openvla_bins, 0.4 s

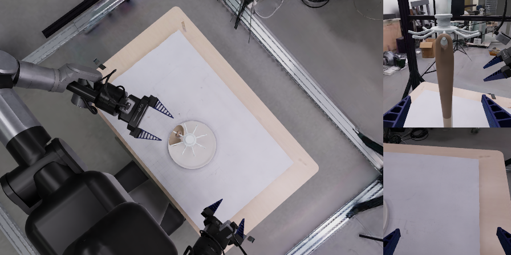R 146 303 1047, 55 -57 61, 74 67 -5, 103. L -85 1 919, 88 47 -5, -47 88 -6, 79. Camera 1275, 0 -8 -100

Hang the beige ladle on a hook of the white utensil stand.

128 128 128 128 128 128 255 120 123 129 128 128 128 198
